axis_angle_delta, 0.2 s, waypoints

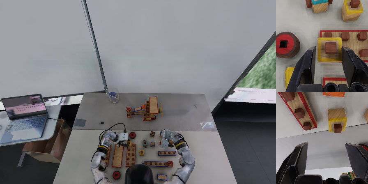R 388 -207 87, 47 -15 -87, 30 95 0, 50. L 335 70 60, -4 -71 -70, -100 6 -1, 31. Camera -67 -1 1086, 65 -1 -76, -3 -100 -2

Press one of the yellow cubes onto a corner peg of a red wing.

right position: 0.0 0.0 0.0; rotation: -0.77 0.57 -0.28 0.1; gripper: 5.0
left position: -0.2 0.1 -0.5; rotation: 0.44 0.25 0.86 0.2; gripper: 0.0
